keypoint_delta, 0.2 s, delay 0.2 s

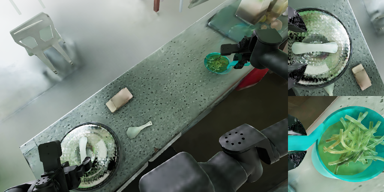R 524 851 537, 17 97 15, 2 -16 99, 31. L -251 702 9, -9 93 36, 97 0 23, 65. Camera 1010, 0 93 37, 100 0 0

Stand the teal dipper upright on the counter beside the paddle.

R430498449493495542482504480 L500500500495500499504500501
